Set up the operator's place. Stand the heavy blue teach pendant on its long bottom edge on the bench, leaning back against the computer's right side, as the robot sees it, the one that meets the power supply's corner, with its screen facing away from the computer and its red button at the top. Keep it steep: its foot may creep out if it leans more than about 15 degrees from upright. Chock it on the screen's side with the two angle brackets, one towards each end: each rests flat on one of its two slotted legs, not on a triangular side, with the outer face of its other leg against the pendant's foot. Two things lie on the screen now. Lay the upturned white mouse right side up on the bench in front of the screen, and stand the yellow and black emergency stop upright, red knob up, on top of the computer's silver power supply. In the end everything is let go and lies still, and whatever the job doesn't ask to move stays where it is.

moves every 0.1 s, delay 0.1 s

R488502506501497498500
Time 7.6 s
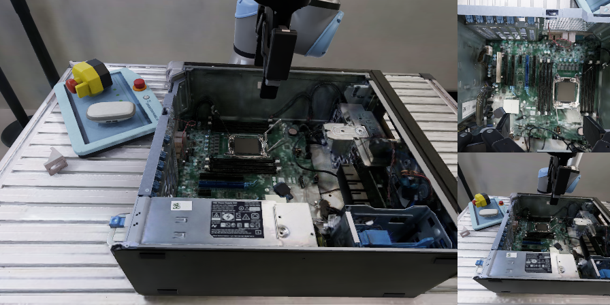C546 R515557346498600500497500600088

R476503513502495496500
R459506522503491494500
R445508530504488491500
R432510538505484489500
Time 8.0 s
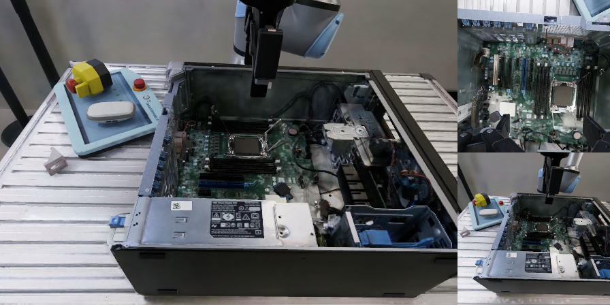C546 R508558349501600502492498600088

R422512544506482488500
R415513548506481487500
R411513550506480486500
R409514550506479485500
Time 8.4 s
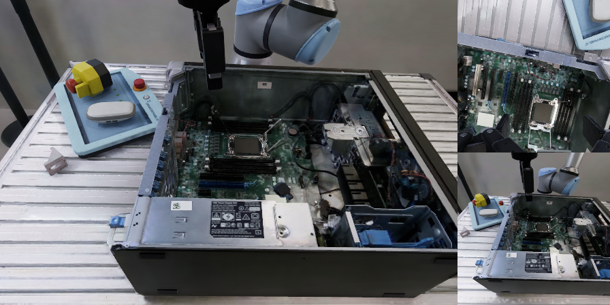C546 R489561358510599508477494597088

R408515551507479485500
R407517551507479485500
R407519552507479485500
R407521552507479485500
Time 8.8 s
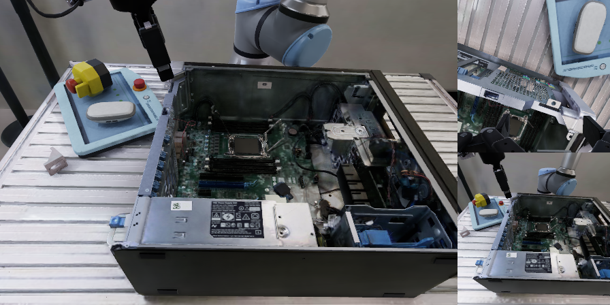C546 R466565370520596517459492591088

R408522552507479485500
R408524551507479485500
R408526551506479485500
R408528551506479485500
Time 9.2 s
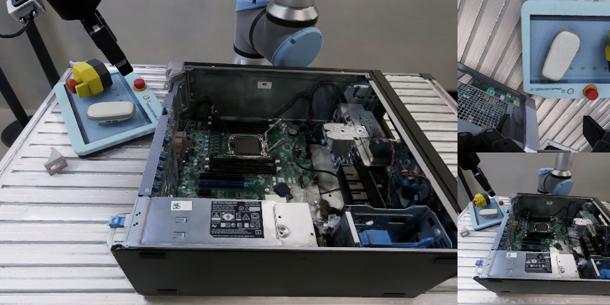C546 R444570381528592527443493582088

R408529551506479485500
R412528549506480486500
R417527546506481487500
R427523540506483488500
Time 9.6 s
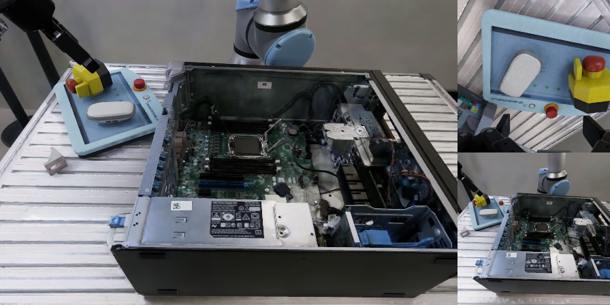C546 R419578394533586539428497569088

R436521535505485490500
R455515525504490493500
R471509517502493495500
R484505510501496497500
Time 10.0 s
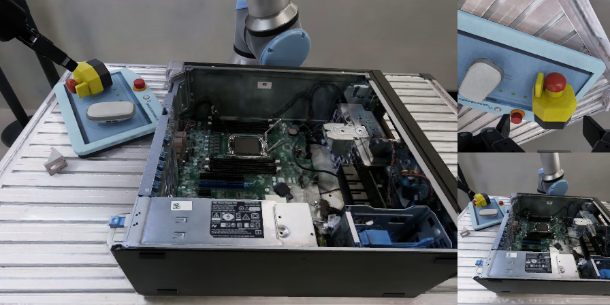C546 R408581400535582545422499562088

R492502505
R496501502
R497500501
hold
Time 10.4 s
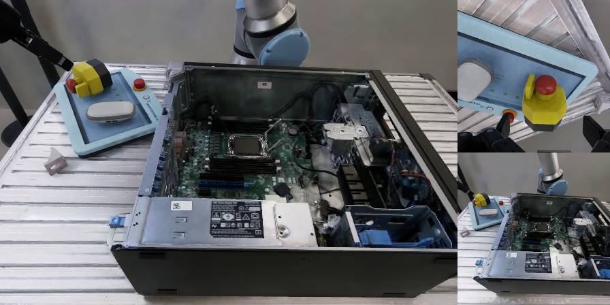C546 R406582401535582546420500560088

hold
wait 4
R505509505500501501500
R509517510
R515529518500502501500
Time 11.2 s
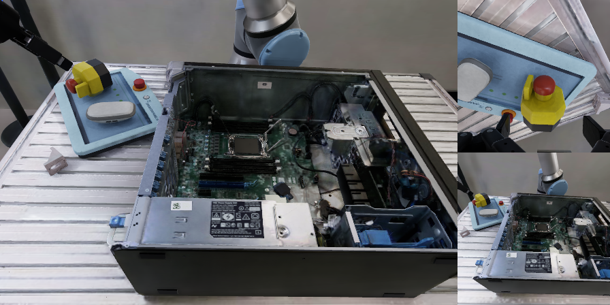C546 R406583402535582546420500561088

R520538523500503501500
R521540524
R520539524
R518535521
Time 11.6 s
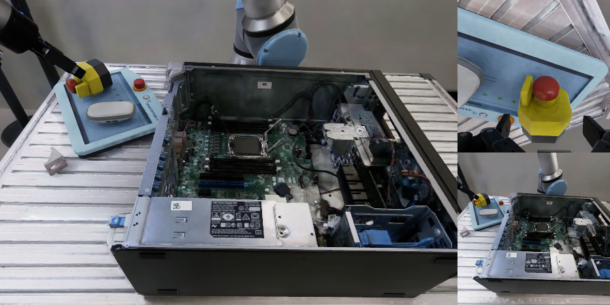C546 R410592407535582545422500562088

R515530518
R512525514
R510521512
R507514508
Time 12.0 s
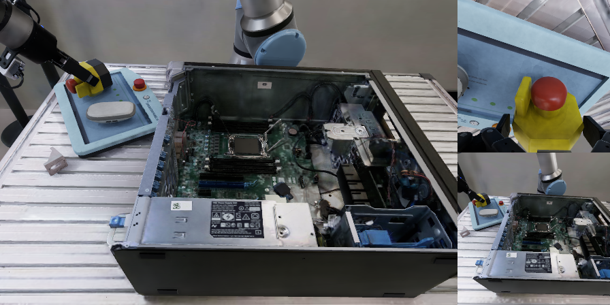C546 R413599412535582545422500563088

R505509505
R503505503
R502503502
R501501501500500499460
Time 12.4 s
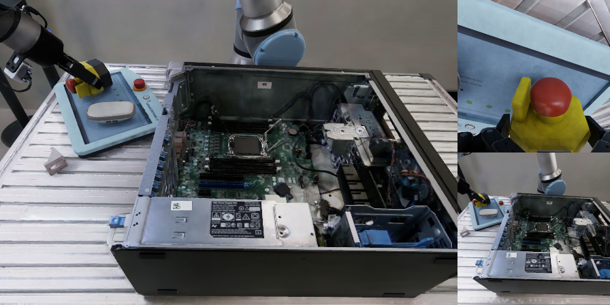C546 R414601412535582545422500563088

R501500501500500499460
R500500500500500500460
hold
R500500500500500500460
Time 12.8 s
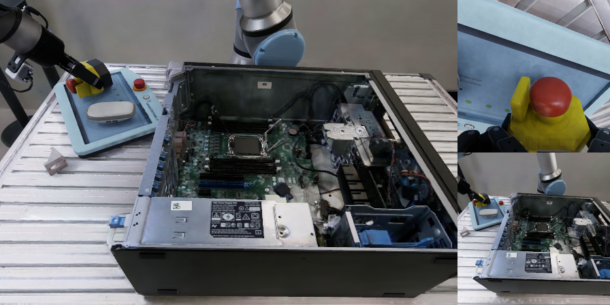C546 R414601413536582545422500563079

R500500500500500500460
R498487497500500500460
R496474495
R500460483498501503490
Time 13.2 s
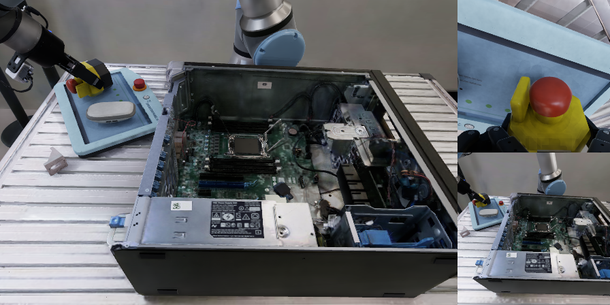C546 R414599412536582545422500563079

R504449472496502506490
R518448453492504513490
R530449438488506518490
R541452425485507522490
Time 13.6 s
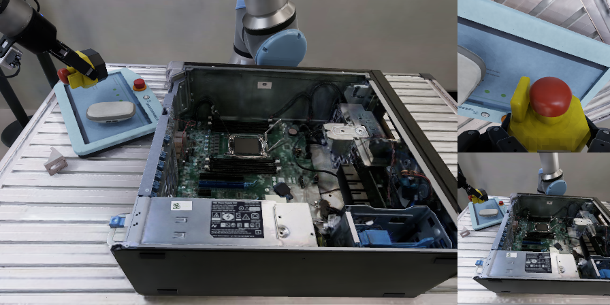C546 R418587403530587539424497565079

R548455418483508525490
R551457414482508526490
R553457413481508527490
R553457412481508527490
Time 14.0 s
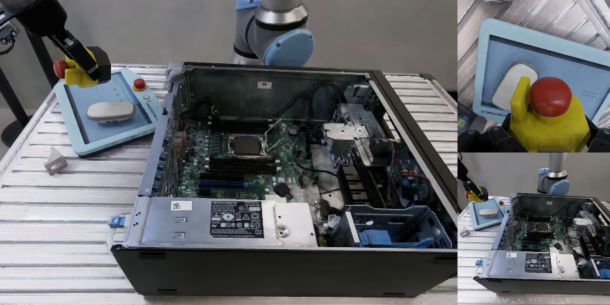C546 R428578385515595526429492570079

R554457412481508527490
R554457412481508527490
R555457412481508527490
R555456412480508527490
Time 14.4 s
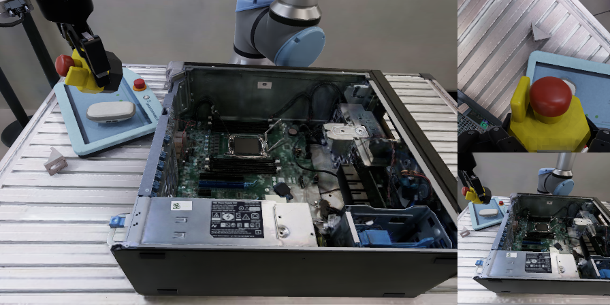C546 R441568364494599510436488576079

R555456412480508526490
R556457412480508526490
R556459413480508526490
R559465414480508527490
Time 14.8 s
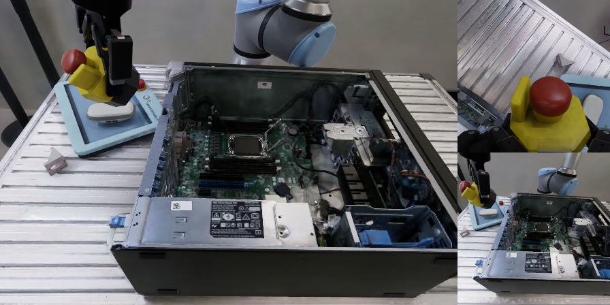C546 R456557341470595494445488583079

R561470415480508527490
R565480417480508527490
R568488419480509527490
R573498422480509527490
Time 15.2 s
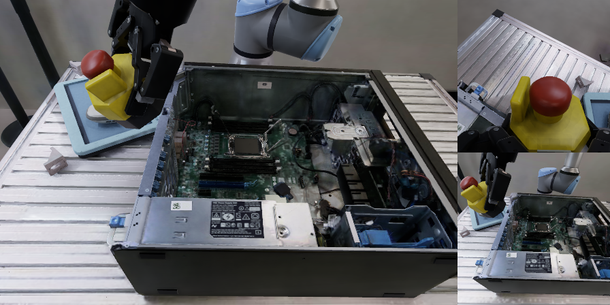C546 R469552323451586483452490587079

R576506424480509527490
R577513427481508526490
R576516429481507525490
R562523444485506520490
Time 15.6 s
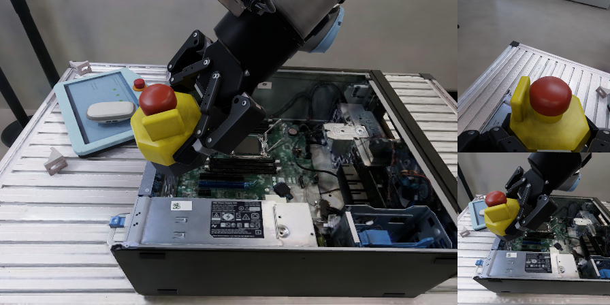C546 R487554305432569475461495592079

R548529458488504515490
R531529474492503510490
R518528485495501506490
R510522492497501503490
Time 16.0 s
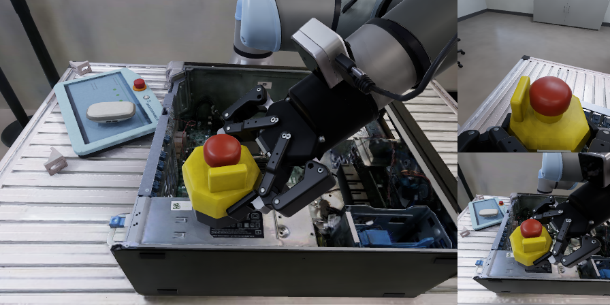C546 R498562296424558471464499593079

R505516496
R503511499
R501506500
R501503500
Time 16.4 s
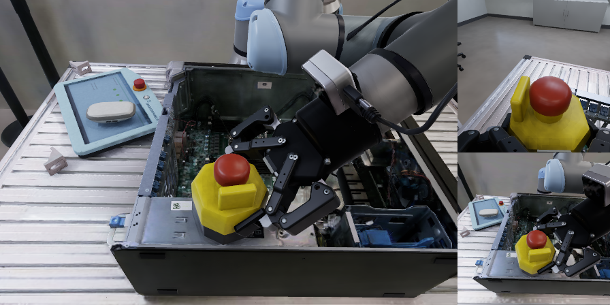C546 R499565295423557471465500594079

hold
hold
hold
hold
R500499500500500500514
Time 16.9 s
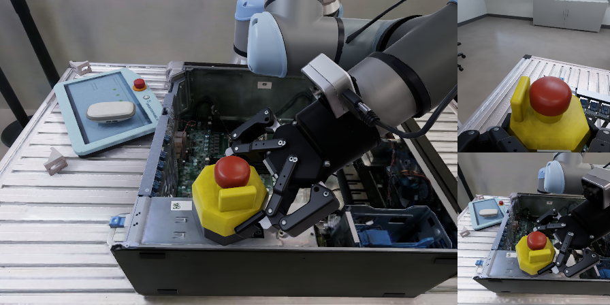C546 R499565295423557471465500594079

R500499500500500500509
R500498500500500500509
R501497501500500500509
R505485502500500500508
